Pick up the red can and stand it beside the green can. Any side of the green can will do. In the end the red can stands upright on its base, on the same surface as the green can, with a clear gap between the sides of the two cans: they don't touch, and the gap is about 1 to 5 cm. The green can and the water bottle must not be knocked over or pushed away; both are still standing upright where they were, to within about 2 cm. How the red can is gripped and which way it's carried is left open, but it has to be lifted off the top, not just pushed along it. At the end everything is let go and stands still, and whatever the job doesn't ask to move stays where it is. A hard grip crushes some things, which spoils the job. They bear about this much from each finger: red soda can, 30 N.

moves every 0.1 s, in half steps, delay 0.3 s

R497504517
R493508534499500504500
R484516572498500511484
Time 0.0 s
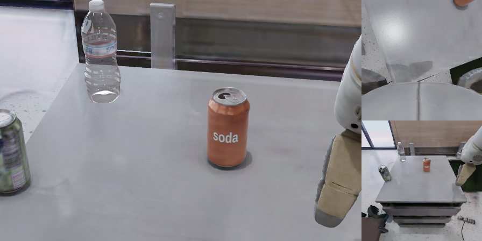C533 R540598379488593535461528413171e530563268

R479524601499500516484
R474530620498498523478
R475528626496500525486
R477526630495500529478
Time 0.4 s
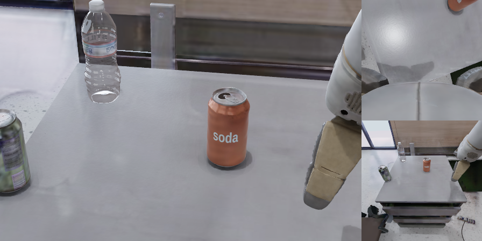C533 R537600391482592535459526413157e533565279

R479526627493500532484
R483528629493500534482
R481528629494500536490
R480538609495500531495
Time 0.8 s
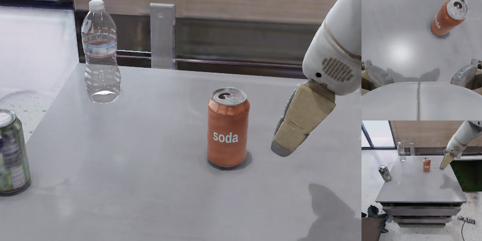C533 R532603416463587533454514412129e538572305

R474546588496500525500e498554596
R480536552496502513500e490524550
R486530527
R491514510
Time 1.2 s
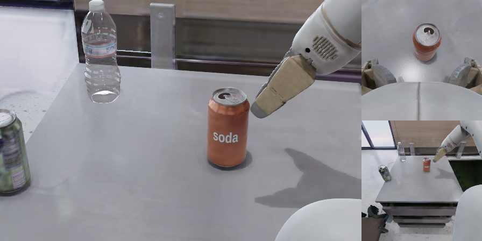C533 R527608437444577531453501412120e541583328

R496504503
hold
hold
hold
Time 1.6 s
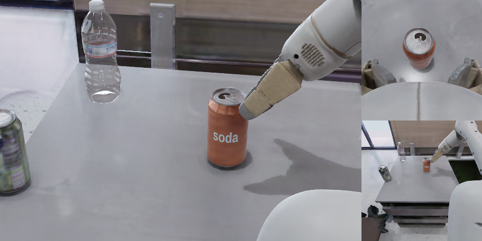C533 R526612440444577530452500412120e540586333

R492510503
R485518509
R471536511
R460548517
R462546515500498500483
R467536512500498500483
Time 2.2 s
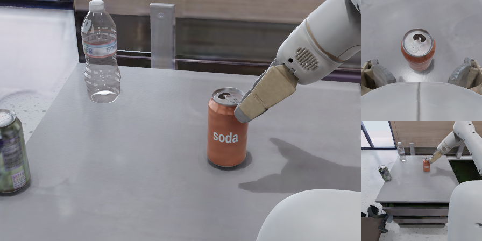C533 R522617443444577531452500412120e539585332

R479522508500498500487
R487514504500498500495
R494508503500500500460
R498504500500500500461
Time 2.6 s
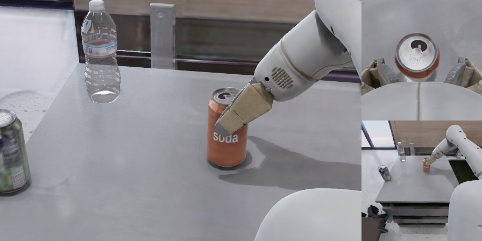C533 R516624445443577530453500412102e539585333

R498502498500500500475
R500502498500500500494
R500502498500500500495
R500502498500500500495
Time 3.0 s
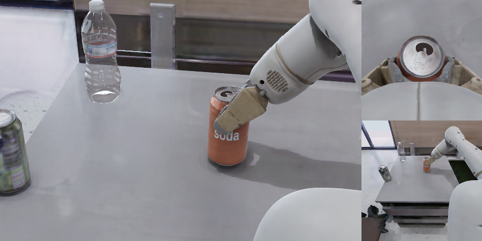C533 R516624446443576531453500412067e539585333

R500502498500500500505
R502502500
hold
hold
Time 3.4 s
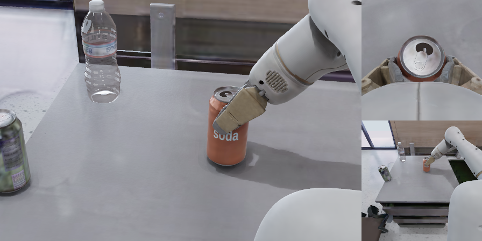C533 R516624446443576531453501412066e539585333

R500488500
R498476500
R472452501500498500500
R447438497
R408444493502492502500
R387460489504490499500
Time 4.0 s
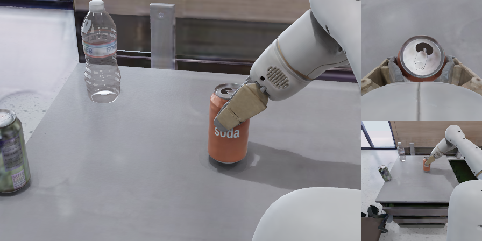C533 R515621445444577530453499412066e537584333

R372478487502490500500
R372484485502490502500
R372492485502490502500
R371494483502490500500
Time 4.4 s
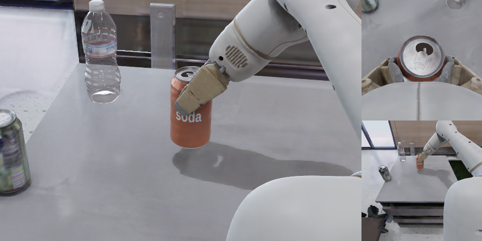C533 R494614443442577527457500410066e531580333

R371498483500490500500
R372502485500490502500
R392514488502490502500
R411520487502490500500
